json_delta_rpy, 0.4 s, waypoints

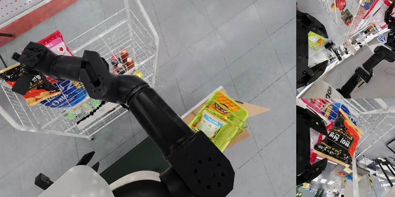R 715 36 105, 55 29 -79, 68 40 62, 93. L 209 13 114, 21 -98 4, -57 -9 82, 94. Camera 121 -172 936, 18 -14 -97, -62 -79 0

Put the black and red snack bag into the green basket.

{"right": {"position": {"x": -46.0, "y": 6.9, "z": -3.9}, "rotation": {"roll": 7.0, "pitch": 16.9, "yaw": -2.9}, "grip": 1.00}}
